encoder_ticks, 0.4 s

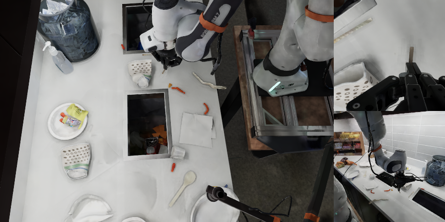R joints 5 7 -8 -150 4 159 -71, 433 -28 46, 1 1 -100, -89 46 -1, 4. Camera 431 499 904, 0 -36 -93, -100 0 0
2102,2130,1957,338,2097,3855,1245,4

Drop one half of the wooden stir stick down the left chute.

2160,2121,1993,390,2070,3787,1358,0
